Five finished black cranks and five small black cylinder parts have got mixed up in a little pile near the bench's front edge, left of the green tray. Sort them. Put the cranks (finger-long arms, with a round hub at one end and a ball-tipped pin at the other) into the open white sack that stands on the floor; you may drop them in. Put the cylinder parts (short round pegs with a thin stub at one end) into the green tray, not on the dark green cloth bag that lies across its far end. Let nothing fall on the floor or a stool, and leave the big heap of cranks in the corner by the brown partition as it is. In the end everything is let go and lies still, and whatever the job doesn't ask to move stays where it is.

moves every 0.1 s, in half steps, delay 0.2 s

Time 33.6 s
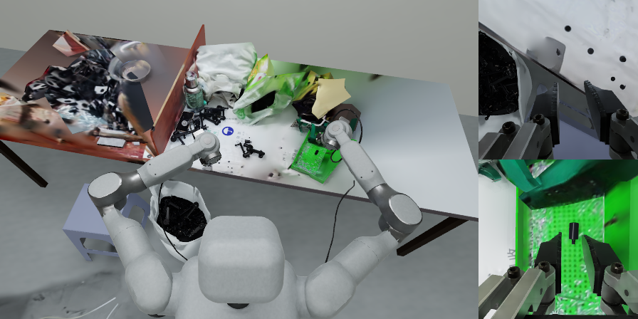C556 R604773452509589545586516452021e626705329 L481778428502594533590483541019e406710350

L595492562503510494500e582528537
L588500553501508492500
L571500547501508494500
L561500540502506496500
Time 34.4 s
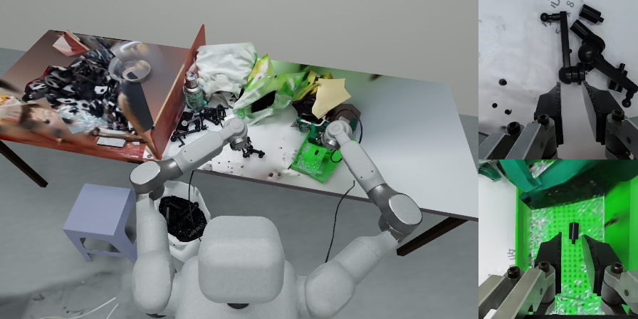C556 R604773452509589545586516452021e626705329 L510776446512592537593476529017e429713361

L500504498
hold
hold
L501522514
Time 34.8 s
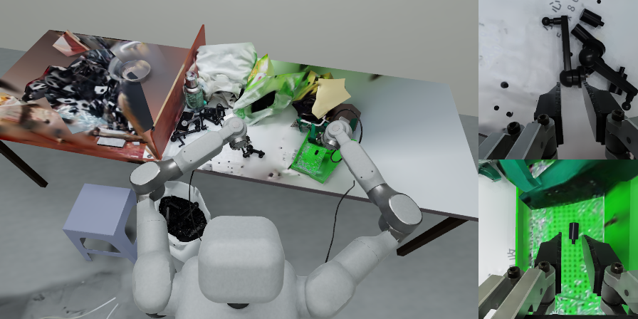C556 R604773452509589545586516452021e626705329 L510776446513592537592476530017e430715361

L503544528
L501564532
L499570532
L501564526
L502556520e524534499
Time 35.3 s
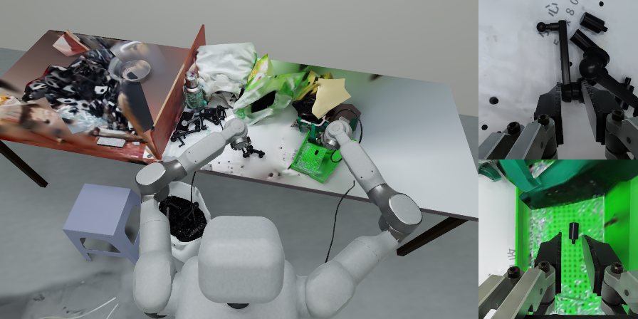C556 R604773452509589545586516452021e626705329 L511786452513592537592475529017e434718362

L501540514e518528498
L505532510
L501514508
L498506502
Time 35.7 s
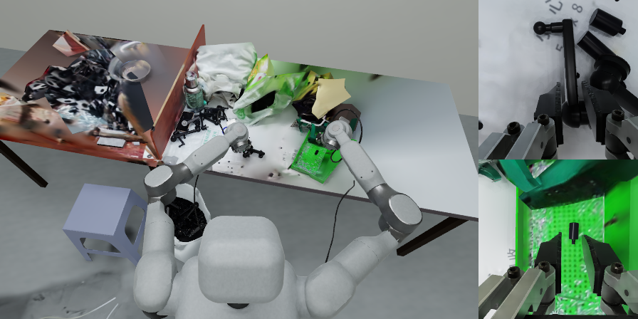C556 R604773452509589545586516452021e626705329 L512794455513592536592476529017e438722362

L498502500500502500492
L500500500500502500492
L498500500500500500492
hold
